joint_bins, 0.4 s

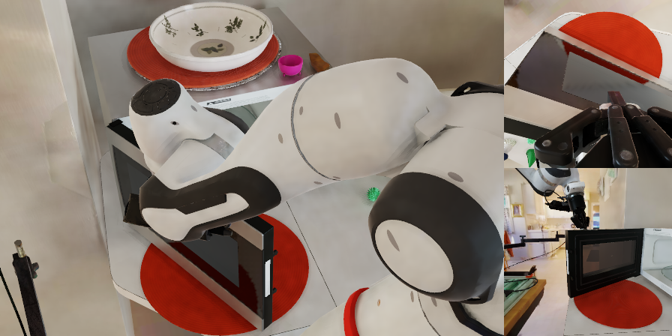R joints 23 -29 13 -157 -14 136 73, 354 185 275, 25 -15 -96, 49 87 0, 2. Camera -415 246 1028, 76 -16 -63, -21 -98 -1

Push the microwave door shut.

122 128 120 127 124 132 117 5
